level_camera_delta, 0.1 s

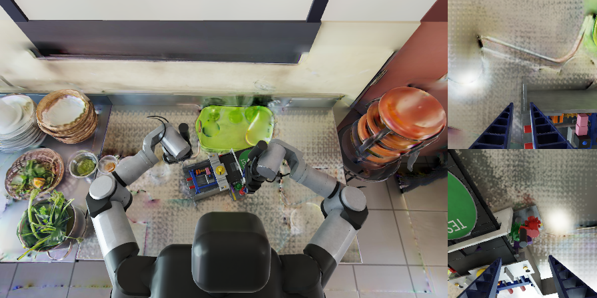R 104 1040 313, -17 99 0, 2 0 -100, 59. L -178 1072 425, -6 99 16, 94 0 33, 22. Camera 1171, 2 91 41, 100 -2 0

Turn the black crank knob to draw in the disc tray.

R500500500500500500496 L500500500500500500499
